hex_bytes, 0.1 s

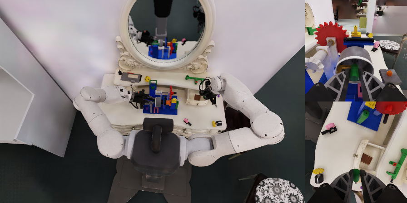R 351 1009 568, -9 98 20, -23 -21 95, 12. L 17 1144 606, 93 35 -5, -5 -1 -100, 15. Camera 1242, 1 88 47, 100 -1 0

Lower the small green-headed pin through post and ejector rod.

800800800800800800FFF80480080F800800800FFF
